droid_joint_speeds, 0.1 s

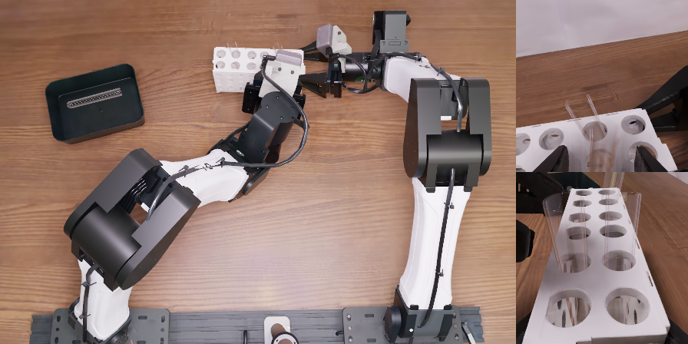R joints 0 141 89 -8 -79 -58, 477 -79 72, 9 98 -16, 100 -9 -1, 52. L joints -42 119 59 39 -30 -7, 446 -48 123, 93 -19 -31, -21 -98 -5, 36. Camera 44 -11 906, 26 1 -97, -1 -100 -1

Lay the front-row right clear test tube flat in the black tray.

[0.00, 0.00, 0.00, 0.00, 0.00, 0.00, 0.88, 0.04, 0.02, 0.07, -0.04, 0.07, 0.03, 0.63]
